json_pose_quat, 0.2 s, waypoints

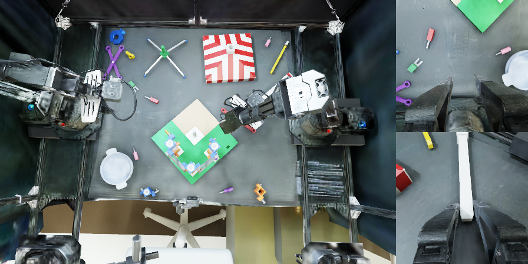R 80 -258 12, 59 -66 -47, -75 -67 0, 16. L -9 257 214, -1 -34 -94, -100 0 1, 29. Camera -218 -22 935, 18 1 -98, 3 -100 0
{"right": {"position": [0.080, -0.258, 0.012], "rotation": [0.209, 0.783, -0.351, 0.469], "gripper": 0.016}, "left": {"position": [-0.009, 0.257, 0.214], "rotation": [0.123, 0.698, -0.695, 0.119], "gripper": 0.029}}

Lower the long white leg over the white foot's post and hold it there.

{"right": {"position": [0.079, -0.257, 0.027], "rotation": [0.209, 0.782, -0.354, 0.468], "gripper": 0.000}, "left": {"rotation": [0.123, 0.698, -0.696, 0.119]}}
